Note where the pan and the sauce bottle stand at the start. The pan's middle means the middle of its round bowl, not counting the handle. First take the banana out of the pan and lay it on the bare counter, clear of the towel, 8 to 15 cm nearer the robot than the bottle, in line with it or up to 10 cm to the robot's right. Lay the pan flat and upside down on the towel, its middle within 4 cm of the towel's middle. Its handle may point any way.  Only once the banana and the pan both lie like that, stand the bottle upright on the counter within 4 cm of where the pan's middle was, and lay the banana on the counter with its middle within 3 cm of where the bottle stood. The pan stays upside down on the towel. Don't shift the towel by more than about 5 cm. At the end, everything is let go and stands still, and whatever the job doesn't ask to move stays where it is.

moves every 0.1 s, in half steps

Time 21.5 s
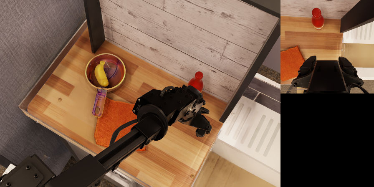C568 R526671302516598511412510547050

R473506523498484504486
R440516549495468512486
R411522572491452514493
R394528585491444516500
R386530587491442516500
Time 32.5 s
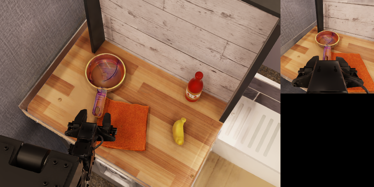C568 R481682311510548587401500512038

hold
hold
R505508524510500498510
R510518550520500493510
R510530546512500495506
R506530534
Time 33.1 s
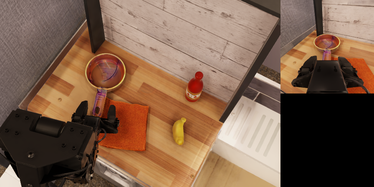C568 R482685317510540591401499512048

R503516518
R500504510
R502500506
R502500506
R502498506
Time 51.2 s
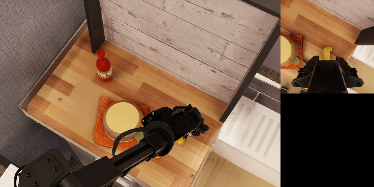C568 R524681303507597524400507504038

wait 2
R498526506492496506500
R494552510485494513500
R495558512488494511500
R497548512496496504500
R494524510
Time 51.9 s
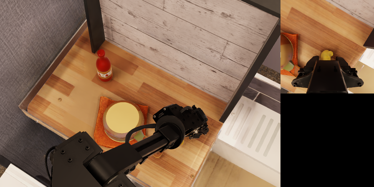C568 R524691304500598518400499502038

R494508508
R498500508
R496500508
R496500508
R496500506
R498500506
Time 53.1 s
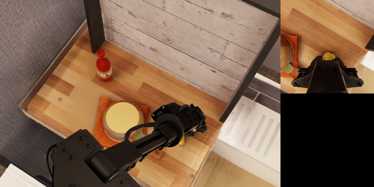C568 R524691305500598518400500501022

R500500500500500500478
R500500500500500500481
R500500500500500500481
R500500500500500500481
R502484500
R500470500
R500464502
R502462504
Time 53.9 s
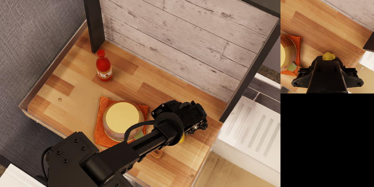C568 R524688305499598518400499501020

R502478502
R502490498
R498494496
R498494498
R498494498
R498494496
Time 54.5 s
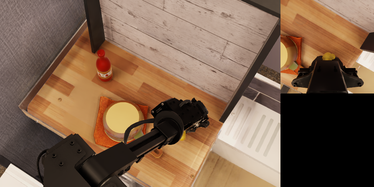C568 R524686306500598519400500501020

R500494498
hold
hold
hold
R509500532496500500490
R519500565496498502490
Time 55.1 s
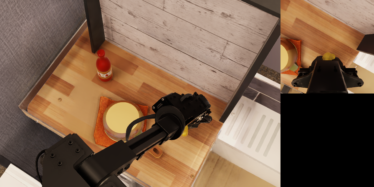C568 R526683310501598518400500502020

R522514587
R520534585498500502490
R512544553
R503550522500498502490
R500534504
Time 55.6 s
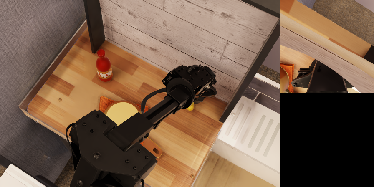C568 R529690323499598517400499501020

R502516502
R502506502
R502506502
R502506502
R502506502
R500504502
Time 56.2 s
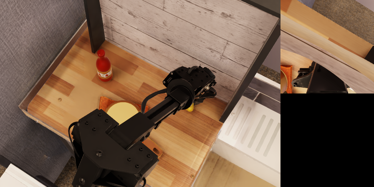C568 R530691323500598517400499502020

hold
hold
hold
R500500500500500500519
R500502500500498500519
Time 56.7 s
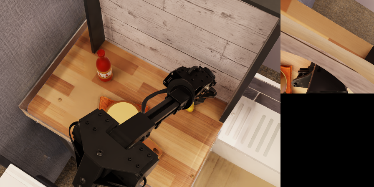C568 R530691323500598518400500501030

R500500500500500500515
hold
hold
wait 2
R498468492504500496500
R499436484508502494500
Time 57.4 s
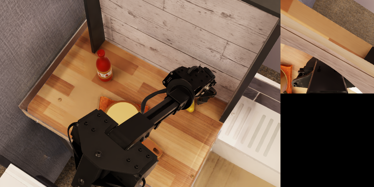C568 R529688323501598519400501500038

R480412465504502496500
R460406448498502500500
R453422446494500504500
R458438454494498504500
R475466471
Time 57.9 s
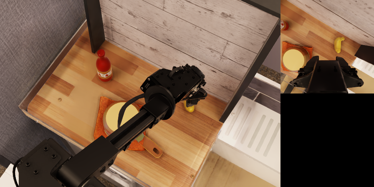C568 R521670314500598519400500500038

R491488486
R496500492
R496502490
R498502490
R496502492
R498498494
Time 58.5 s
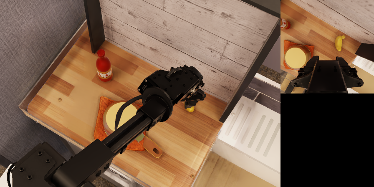C568 R520670313499598518400499500038

R500498496
hold
hold
hold
hold
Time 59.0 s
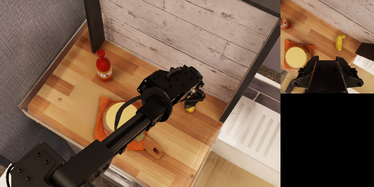C568 R520670313499598518400499500038

hold
hold
hold
hold
hold
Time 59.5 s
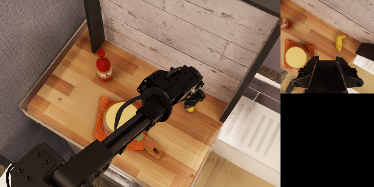C568 R520670313499598518400499500038

hold
hold
hold
hold
hold
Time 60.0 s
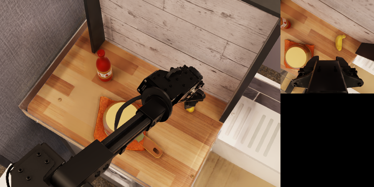C568 R520670313499598518400499500038

done
